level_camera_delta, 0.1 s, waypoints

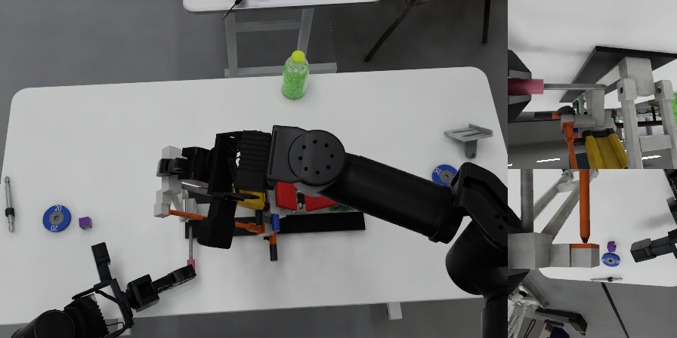R -149 838 327, -70 68 22, -71 -71 -4, 28. L -139 1059 183, 86 24 45, 26 -97 2, 16. Camera 1107, 0 93 37, 100 0 0

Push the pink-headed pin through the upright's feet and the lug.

R504501501499500501473 L499500501500500500484
